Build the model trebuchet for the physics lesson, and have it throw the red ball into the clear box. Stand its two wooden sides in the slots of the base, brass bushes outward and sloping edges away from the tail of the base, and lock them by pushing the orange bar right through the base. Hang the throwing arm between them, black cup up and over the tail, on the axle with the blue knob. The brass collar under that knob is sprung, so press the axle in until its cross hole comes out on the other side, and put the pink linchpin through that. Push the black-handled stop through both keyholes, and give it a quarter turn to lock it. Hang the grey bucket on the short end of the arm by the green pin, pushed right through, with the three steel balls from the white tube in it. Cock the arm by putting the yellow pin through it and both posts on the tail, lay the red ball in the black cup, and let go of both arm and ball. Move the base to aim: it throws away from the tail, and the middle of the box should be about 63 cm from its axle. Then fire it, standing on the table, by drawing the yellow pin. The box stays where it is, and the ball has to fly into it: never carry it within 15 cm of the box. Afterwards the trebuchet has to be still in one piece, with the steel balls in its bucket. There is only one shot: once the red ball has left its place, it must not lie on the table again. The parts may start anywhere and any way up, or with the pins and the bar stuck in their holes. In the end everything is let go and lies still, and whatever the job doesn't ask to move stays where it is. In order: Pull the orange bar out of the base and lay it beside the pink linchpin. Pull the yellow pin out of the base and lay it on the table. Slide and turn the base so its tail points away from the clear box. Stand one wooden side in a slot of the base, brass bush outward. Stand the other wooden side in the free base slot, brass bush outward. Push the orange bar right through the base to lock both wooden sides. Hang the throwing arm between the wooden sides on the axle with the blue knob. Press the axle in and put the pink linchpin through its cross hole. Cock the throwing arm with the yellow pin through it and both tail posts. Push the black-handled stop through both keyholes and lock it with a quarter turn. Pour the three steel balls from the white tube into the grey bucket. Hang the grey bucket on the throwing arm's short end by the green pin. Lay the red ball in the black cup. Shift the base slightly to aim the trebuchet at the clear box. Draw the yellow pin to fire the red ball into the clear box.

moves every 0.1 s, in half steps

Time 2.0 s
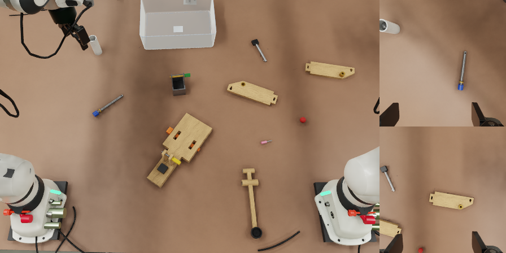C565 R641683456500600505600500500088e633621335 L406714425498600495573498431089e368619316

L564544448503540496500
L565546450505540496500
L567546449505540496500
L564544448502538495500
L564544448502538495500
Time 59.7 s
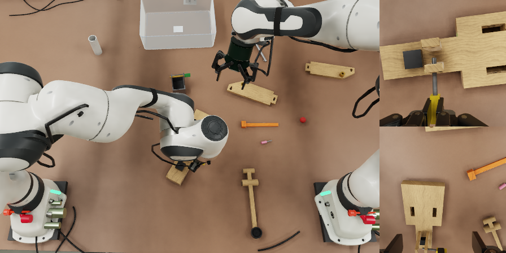C565 R534735396483591462592501460088e613624336 L508769340495600507558497582012e414637320

R450558468494510501500 L509498500
R449562471493510503500 L509498500
R443572469493512503500 L509498500
R457560474495510503500 L509498500
R459566475495510503500 L509498500
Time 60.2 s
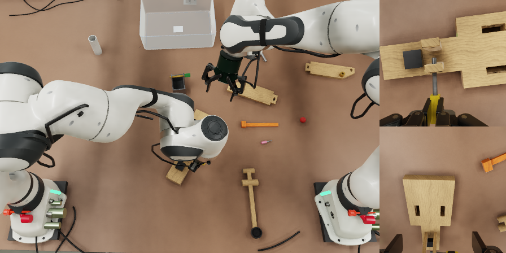C565 R525746391480589459590500457088e609627341 L509769340495600507558497582012e414637320

R459572475496510502500 L509498500
R457582474495510503500 L509498500
R466566479496508500500 L509498500
R468574480496506500500 L509498500
R469578481496506502500 L509498500
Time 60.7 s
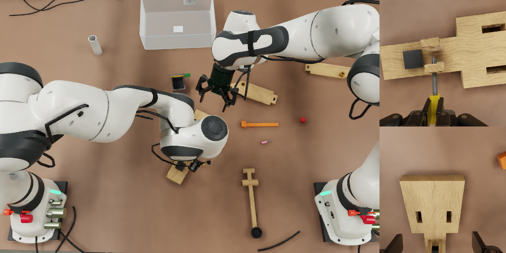C565 R519760387478588457589500454088e603632346 L509769340495600507558497582012e414637320

R466582483496508502500 L509498500
R467590482496506502500 L509498500
R469588481 L509498500
R473576486 L509498500
R473564486 L509498500
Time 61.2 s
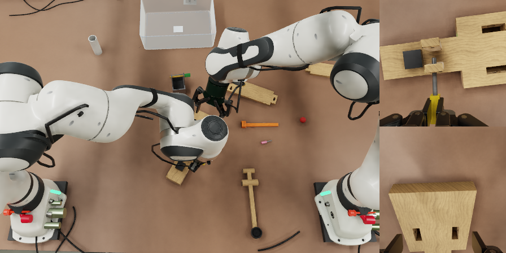C565 R516775384478587456588498452088e598638352 L509769340495600507558497582012e414637320

R477550489 L509498500
R479542488 L509498500
R481532489 L509498500
R484528490 L507498501
R485524492 L507498501
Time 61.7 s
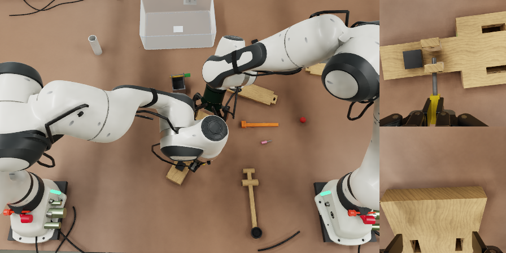C565 R514781382477587456588498452088e595642354 L509769340495600507558497582012e414637320

R485522492 L507498501
R485522492 L507498501
R487520491 L507498501
R487520491 L507498501
R488516493 L507498501
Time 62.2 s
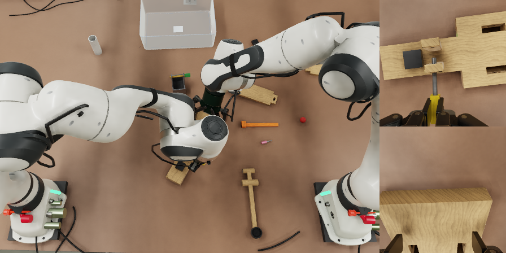C565 R513784380477587456588498452088e594643355 L509769340495600507558497582012e414637320

R489512496 L507498501
R490508498 L507498501
R490506498 L507498501
R490506498 L507498501
R492506497 L507498501
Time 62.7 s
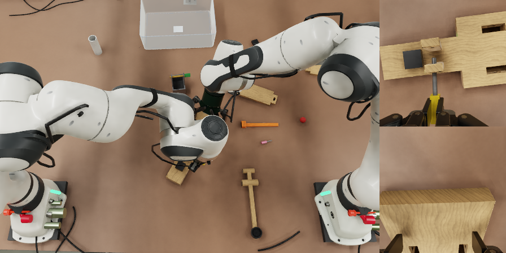C565 R512784380477587456588499452088e594643355 L509769340495600507558497582012e414637320

R494506496 L507498501
R496504497 L507498501
L507498501
L507498501
L507498501
L507498501
L507498501
L507498501
R503508501 L501498497
R503516501 L494496496
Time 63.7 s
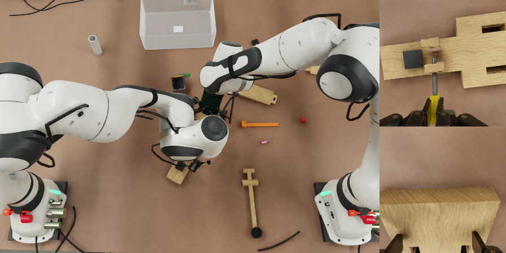C565 R512785380476587456588500452088e593644355 L509769340495600507558497582012e414637320

R503522501 L493498499502496499490
R501526502 L495498503502490499490
R502526499 L495496504501482497490
R502526499 L497496508498478496490
R502526499 L498494505497484493490
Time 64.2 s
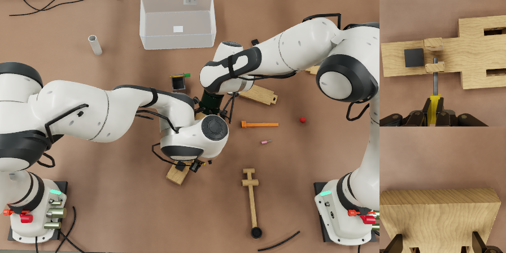C565 R512785380476587456588500452088e593644355 L509769340495600507552496585012e414637320

R502526499 L499494503495490489490
R502526499 L500496500497496495490
R502526499 L501500497499502498490
R502526499 L503502496501498502490
R502526499 L505502497503494505490
R502526499 L509500496500496500490
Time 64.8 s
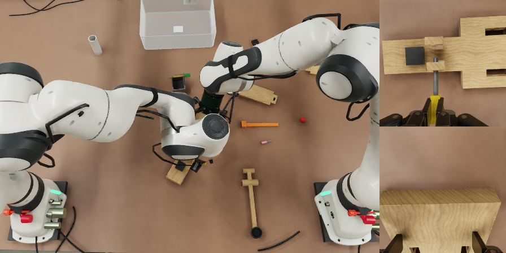C565 R512785380476587456588500452088e593644355 L510769340495600506551497586012e415637320

R502526499 L512496492498498492490
R502526499 L512500492500500496490
R502526499 L515502491500500500490
R502526499 L521500488501500497490
R502526499 L524500486499500494490
R503526501 L528500485
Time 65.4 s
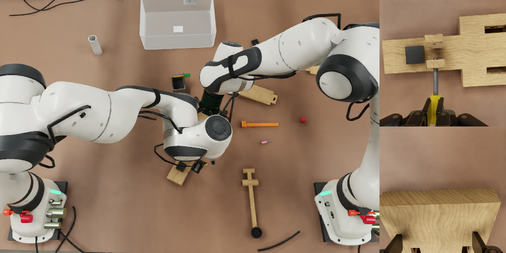C565 R512785380476586456588500452088e593644355 L510769339494600507551497586012e415637319

R501526502 L532500483500498496490
R501526502 L532500483
R501526502 L537500480
R501526502 L537498480
R501526502 L533498485
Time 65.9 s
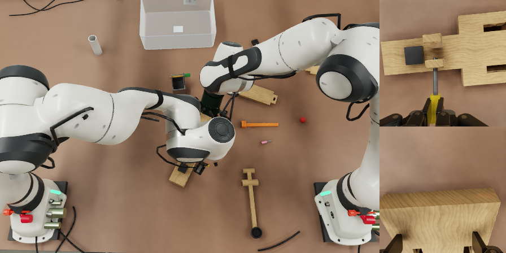C565 R512785380476586456588500452088e593644355 L512769338494600507551497586012e417638319

R501526502 L529498486
R501526502 L527496487499500494490
R501526502 L527496487499500494490
R501526502 L527496487499500494490
R502526504 L527496487499500494490
R501526502 L527496487499500494490
R501526502 L527496487499500494490
R502526504 L527496487499500494490
R501526502 L527496487499500494490
R501526502 L527496487499500494490
R501526502 L527496487499500494490
R501526502 L527496487499500494490
R501528502 L524494489498494492490
R502532504 L520494491498488492490
R501532502 L521492492497484488490
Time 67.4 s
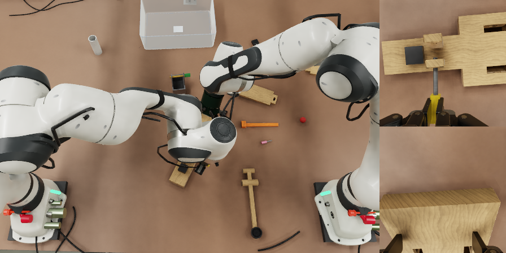C565 R512785380476586456588500452088e593644355 L512769338493600507549497587012e417639319

R501532502 L522490494495482485490
R501532502 L520494495495482489490
R501532502 L513498499498484496490
R502532504 L497500508498492496490
R501532502 L490500520498500492490
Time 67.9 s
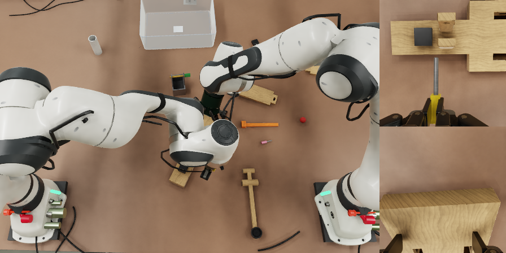C565 R512785380476586456588500452088e593644355 L517767333498600504543497590012e417639318

R501532502 L487504533500496496490
R501532502 L486506542502492499490
R501532502 L483510539503496505490e506504493
R501532502 L484512536504500509490e510508489
R502532504 L486510535502500504490
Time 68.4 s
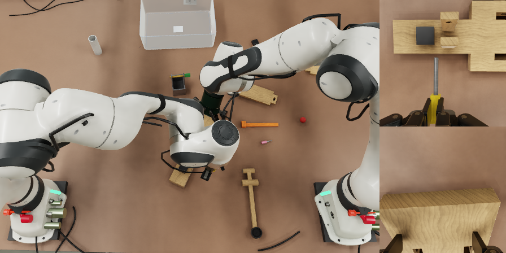C565 R512785380476586456588500452088e593644355 L517767332498600504542497591012e417639317

R501532502 L490506536500500496490
R501532502 L492510539498500496490
R502532504 L492510544502500499490
R501532502 L490510544
R501532502 L491510542
R502532504 L491510542
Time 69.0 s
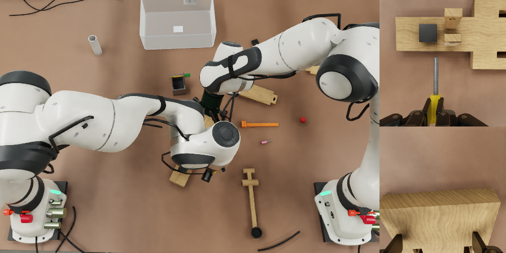C565 R512785380476586456588500452088e593644355 L518767331498600504541497591012e418639316

R501532502 L492510544
R501532502 L492510539
R501532502 L494510525
R501532502 L498508510
R502532504 L499506498
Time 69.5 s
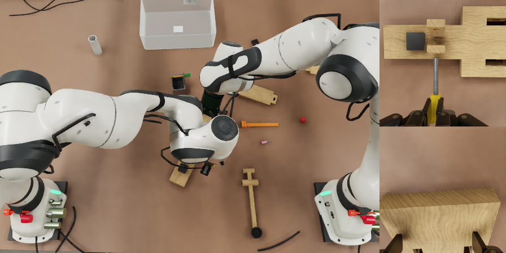C565 R512785380476586456588500452088e593644355 L517768337497600505541496591012e418639317

R501532502 L498504496
R501532502 L498500496
R501532502 L497500495
R501532502 L498498496
R501532502 L498498496
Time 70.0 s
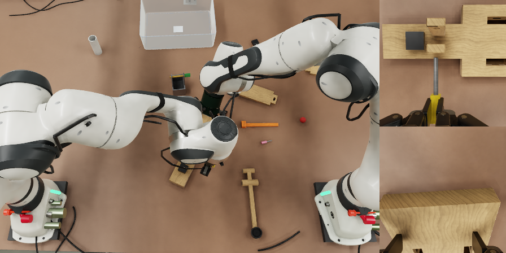C565 R512785380476586456588500452088e593644355 L517768337498600505542496591012e418639317

R502532504 L498498496
R501532502 L497496499
R501532502
R501532502 L498496501
R502532504 L498496501
R502526504 L498490501
R502522504 L500484500
R503508505 L495472504
R503494507 L493462508
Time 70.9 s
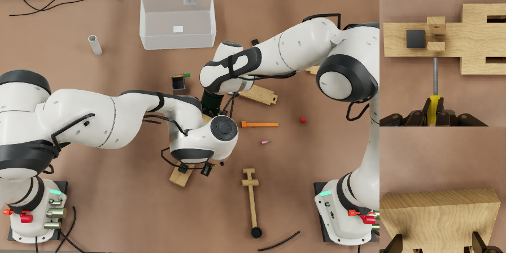C565 R512785380476586456588500452088e593644355 L518767336499600505542496591012e417639317

R507470514500502500500 L477456526499496503490
R510446522 L461452543500492504490
R513432527 L443462562499488507490
R515420522 L433472574499486507490
R519416511 L432482572499486507490
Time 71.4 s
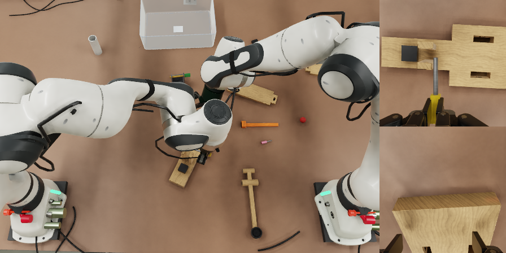C565 R511782384474587458587502451088e594643355 L512760346499600505536496593012e413635319

R521424501 L429488571499486507490
R522434496495496498500 L429492569501486506490
R523444493496496495500 L429494571501486506490
R523454492496498495500 L447494552500490504490
R522460490496498495500 L448494553499490503490
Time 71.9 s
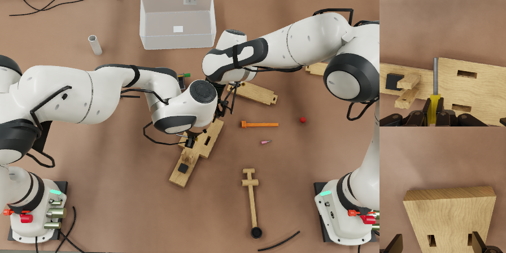C565 R511777386473587458587503451088e596640353 L501760359496600505527496596012e408632322

R522464490496498495500 L448494558499488503490
R523464487495498494500 L441494567499486503490
R523464487495498494500 L455494554501490502490
R521464488496498495500 L454494557501490502490
R521468492496498495500 L452494558501490502490
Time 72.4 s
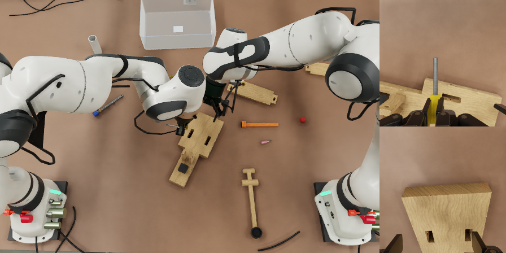C565 R512774386474586457588502452088e597639353 L492760370494600504520497598012e405631324

R517478494 L446496568501488502490
R513490494 L458496555501490502490
R506500493 L457500558501490502490
R501506493 L456506561501490502490
R497506495 L450510568501488502490
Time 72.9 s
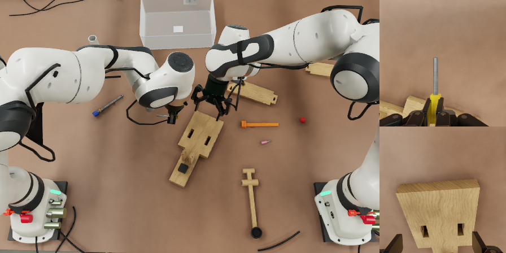C565 R515772385476586455588500452088e598637351 L484761380492600504513497599012e403630326

R496504500 L448524573501488502490
R495502504 L451536574500486500490
R494502505 L456544567500488500490
R496502506 L465564561501490502490
R495502504 L472578553501492502490
